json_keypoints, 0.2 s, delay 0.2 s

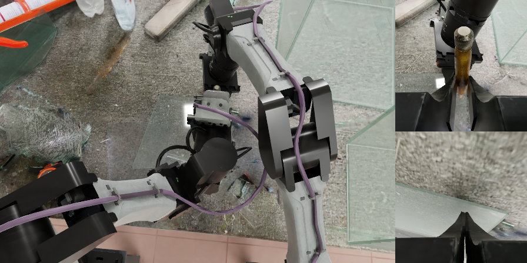R 386 -24 17, -5 22 -97, 12 -97 -23, 0. L 338 -42 113, 98 -8 -17, -6 -99 12, 15. Camera 47 -22 804, 32 3 -95, 9 -100 0
{"right": {"points": [392.8, -50.9, 133.8, 385.1, -14.4, 19.3, 387.5, -33.7, 14.7]}, "left": {"points": [220.6, -31.3, 134.1, 337.3, -58.8, 115.6, 339.5, -24.2, 111.3]}}

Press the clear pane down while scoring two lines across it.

{"right": {"points": [395.3, -48.6, 104.6, 388.3, -14.7, -10.7, 391.0, -34.4, -14.9]}, "left": {"points": [188.9, 17.8, 201.7, 302.0, -2.1, 165.3, 303.3, 17.9, 164.1]}}
